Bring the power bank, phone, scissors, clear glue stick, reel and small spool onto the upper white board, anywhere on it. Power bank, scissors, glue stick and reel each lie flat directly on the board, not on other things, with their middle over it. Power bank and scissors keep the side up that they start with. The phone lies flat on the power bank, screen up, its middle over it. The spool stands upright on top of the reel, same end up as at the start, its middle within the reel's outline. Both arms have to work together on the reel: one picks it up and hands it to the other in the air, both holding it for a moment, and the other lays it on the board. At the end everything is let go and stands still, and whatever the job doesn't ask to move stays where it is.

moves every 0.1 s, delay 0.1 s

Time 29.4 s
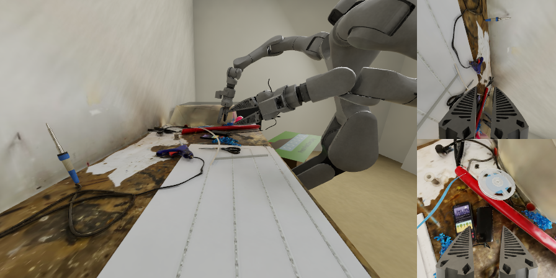C516 R520554551479597513552500586086e612437554 L521524415428536559466407515046e666491346

hold
R496511501
R491522501500499500500
R489530500
R488533501
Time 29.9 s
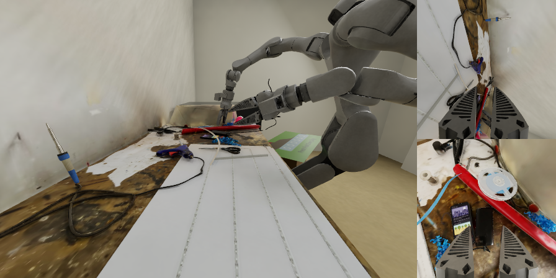C516 R518561553479597513551500586086e609441553 L521524415428536559466407515046e666491346

R490532501e488529495
R493530501499499500500e491529496
R502526502
R501516499
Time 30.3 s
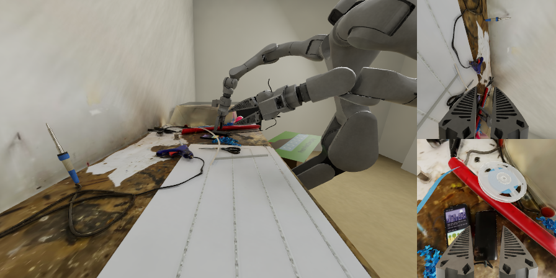C516 R515572554479597512551500586086e606449551 L521524415428536559466407515046e666491346

R497509498
R497508499
R498505499
R499502498
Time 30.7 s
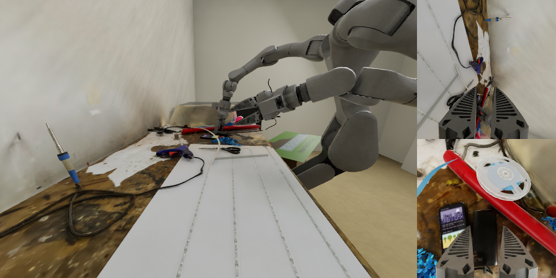C516 R514575554479597512550500586086e604452550 L521524415428536559466407515046e666491346

R499500498500500500460
R499500498500500500460
R499500499500500500460
R499500499500500500460
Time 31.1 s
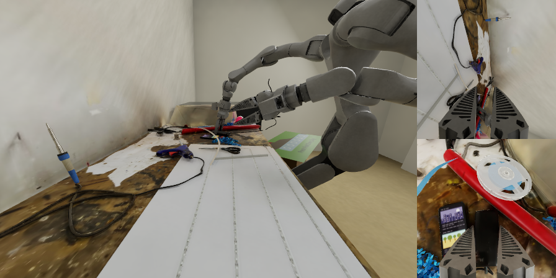C516 R514575554479597512550500586069e604452550 L521524415428536559466407515046e666491346

R500501499500500500460
R502493498
R504485497
R503476498
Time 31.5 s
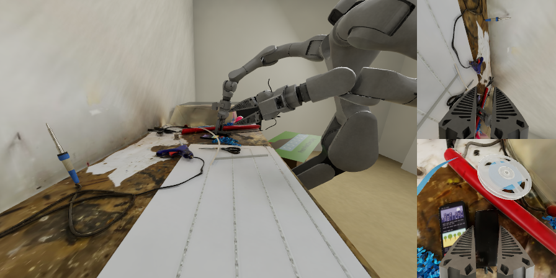C516 R515573553479597512550500587069e605451551 L521524415428536559466407515046e666491346

R503472498
R502475499e510493506
R501479499e509496505
R501489500
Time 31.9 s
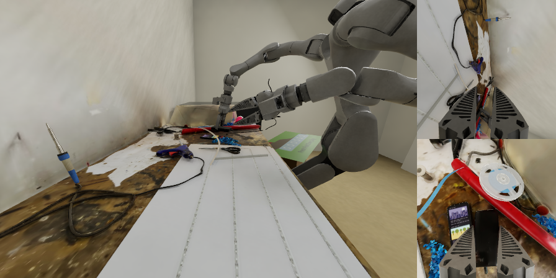C516 R516564552479597512550500587069e608447552 L521524415428536559466407515046e666491346

R500496500
R498497499
R498497499
R498497499
R498497499
R499498499
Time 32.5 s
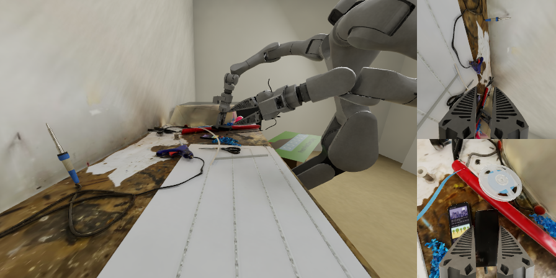C516 R517563553479597512550500587069e609447553 L521524415428536559466407515046e666491346

hold
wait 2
R505500488500498500490
R510500476500496500490
R517499463500493500490
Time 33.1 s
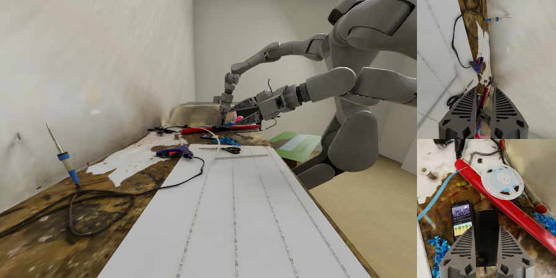C516 R518562547479597511547500588069e610446554 L521524415428536559466407515046e666491346

R522499456500491500490
R524500451500490500490
R524500450501490501490
R525500450501490501490
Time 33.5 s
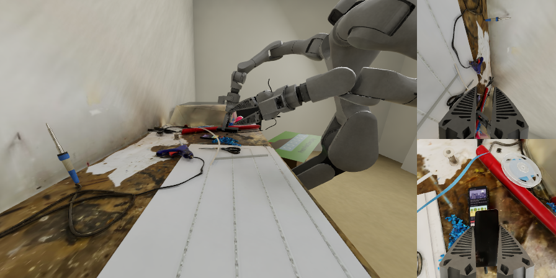C516 R527562526477597508535501594069e613444555 L521524415428536559466407515046e666491346

R525500450500489500490
R525500450500489500490
R524500449501490500490
R524500447501490500490e483489491
